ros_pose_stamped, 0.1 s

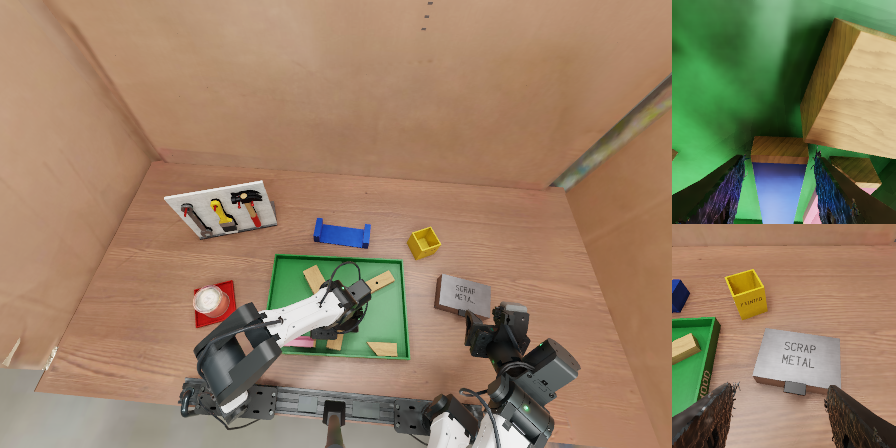R 222 -329 197, 81 -3 -58, -3 -100 1, 57. L 203 67 25, -1 25 -97, -100 -7 -1, 47. Camera 62 10 881, 48 3 -87, 8 -100 1
right_pose: {position: {x: 0.2217, y: -0.3289, z: 0.1970}, orientation: {x: 0.890, y: -0.010, z: 0.456, w: 0.009}}
right_gripper: {position: 0.0573}
left_pose: {position: {x: 0.2031, y: 0.0669, z: 0.0252}, orientation: {x: -0.727, y: 0.675, z: 0.087, w: 0.089}}
left_gripper: {position: 0.0469}

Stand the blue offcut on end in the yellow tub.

right_pose: {position: {x: 0.2246, y: -0.3269, z: 0.2078}, orientation: {x: 0.885, y: -0.007, z: 0.465, w: 0.004}}
right_gripper: {position: 0.0586}
left_pose: {position: {x: 0.2028, y: 0.0673, z: 0.0213}, orientation: {x: -0.725, y: 0.677, z: 0.096, w: 0.090}}
left_gripper: {position: 0.0465}
